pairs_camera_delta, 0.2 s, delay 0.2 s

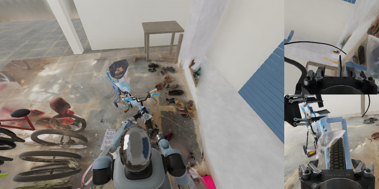R 112 365 1359, -34 -42 84, 94 -17 30, 81. L 33 185 1380, 67 -50 55, 14 82 56, 51. Camera 1670, -3 -67 -74

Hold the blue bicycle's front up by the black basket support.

R: position x=+0 y=+0 z=+0 rotation rx=+0.0 ry=+0.1 rz=-0.1 grip=-1 | L: position x=+5 y=-3 z=+5 rotation rx=-0.1 ry=+0.0 rz=+0.3 grip=-51
